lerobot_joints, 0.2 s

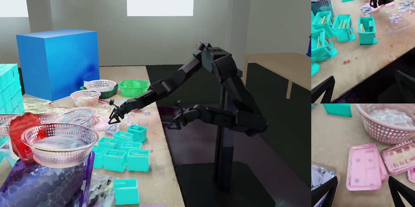R joints -51 -6 56 -40 -45 -38 27, 673 -10 59, 78 -2 -62, -2 -100 0, 85. L joints -22 -37 20 122 48 -22 -50, 315 304 155, 73 -38 -57, -46 -89 0, 99. Camera 567 1784 823, -10 -93 -34, -99 11 0
{"right_j1.pos": -51.2, "right_j2.pos": -5.8, "right_j3.pos": 55.6, "right_j4.pos": -40.1, "right_j5.pos": -44.9, "right_j6.pos": -38.5, "right_j7.pos": 26.7, "right_grip.pos": 85, "left_j1.pos": -22.1, "left_j2.pos": -36.8, "left_j3.pos": 19.5, "left_j4.pos": 121.5, "left_j5.pos": 47.7, "left_j6.pos": -21.8, "left_j7.pos": -49.7, "left_grip.pos": 99}

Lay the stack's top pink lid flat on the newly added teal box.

{"right_j1.pos": -51.1, "right_j2.pos": -6.4, "right_j3.pos": 55.2, "right_j4.pos": -37.3, "right_j5.pos": -45.2, "right_j6.pos": -37.0, "right_j7.pos": 24.8, "right_grip.pos": 86, "left_j1.pos": -22.1, "left_j2.pos": -36.8, "left_j3.pos": 19.5, "left_j4.pos": 121.5, "left_j5.pos": 47.7, "left_j6.pos": -21.8, "left_j7.pos": -49.7, "left_grip.pos": 99}
